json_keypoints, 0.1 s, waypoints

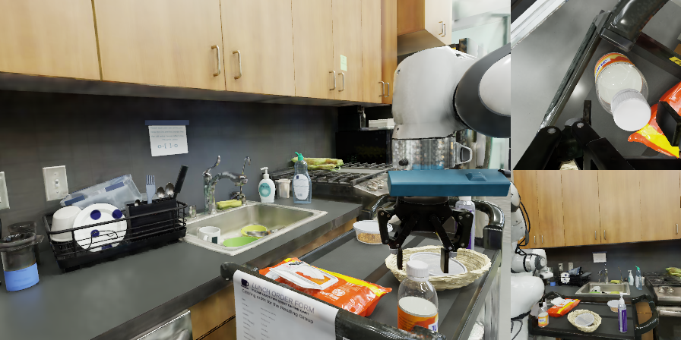R 239 199 141, 0 0 -100, 65 76 0, 63. Camera -110 636 377, 92 -39 -12, -39 -92 -6
{"arm": {"points": [239.1, 198.6, 261.4, 212.5, 167.3, 141.3, 266.3, 230.3, 141.5]}}

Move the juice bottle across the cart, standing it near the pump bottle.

{"arm": {"points": [241.5, 203.2, 258.5, 214.5, 172.2, 138.6, 267.7, 234.1, 138.4]}}
